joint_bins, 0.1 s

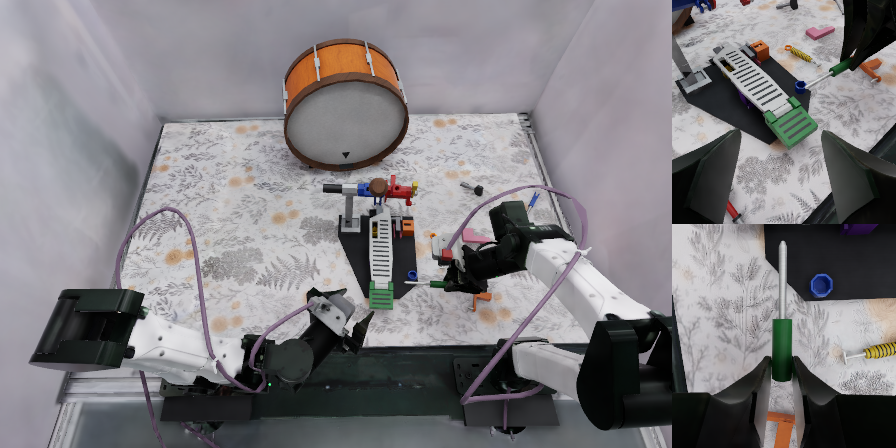R joints 3 69 37 -51 -43 -78, 183 -205 73, 5 68 -73, 100 -9 -1, 15. L joints -94 71 16 47 -54 -6, 113 0 150, 76 -64 -8, -65 -76 0, 66. Camera -126 23 853, 51 2 -86, 0 -100 -2

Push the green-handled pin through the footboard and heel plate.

128 129 127 129 128 126 0 128 128 128 128 128 128 190
